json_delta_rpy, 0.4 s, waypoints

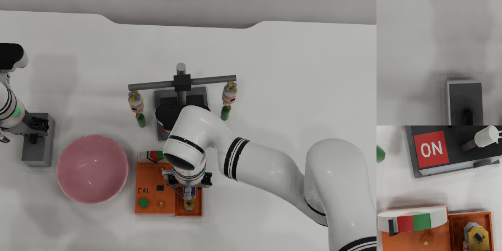R 298 -7 54, 0 -1 -100, 2 -100 1, 37. L 385 314 106, 3 -1 -100, -1 -100 1, 25. Camera 103 -10 1057, 31 1 -95, 3 -100 0

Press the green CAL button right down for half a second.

{"right": {"position": {"x": -1.0, "y": 0.4, "z": -0.2}, "rotation": {"roll": 0.1, "pitch": -0.2, "yaw": 0.3}, "grip": 0.00}, "left": {"position": {"x": -22.4, "y": -42.5, "z": 36.5}, "rotation": {"roll": -2.0, "pitch": -5.5, "yaw": -9.0}, "grip": 0.44}}
